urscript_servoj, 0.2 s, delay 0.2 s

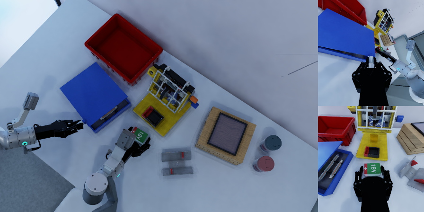R joints 20 5 -53 -97 48 34 -63, 496 28 34, 82 7 -57, 9 -100 0, 67. L joints 25 24 -15 -123 -68 44 -5, 400 201 91, 76 -52 -38, -17 -73 66, 17. Camera 383 -143 1030, 23 17 -96, 60 -80 0
servoj([0.3548, 0.0931, -0.9227, -1.6988, 0.8401, 0.6004, -1.0955]) # right
rq_move(18) # right
servoj([0.4291, 0.4215, -0.2607, -2.1501, -1.1830, 0.7675, -0.0824]) # left
rq_move(194) # left

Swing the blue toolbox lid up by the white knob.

servoj([0.3554, 0.0928, -0.9225, -1.6986, 0.8406, 0.6013, -1.0959]) # right
rq_move(14) # right
servoj([0.3462, 0.4161, -0.4083, -2.1655, -1.4190, 0.9454, 0.0157]) # left
rq_move(255) # left
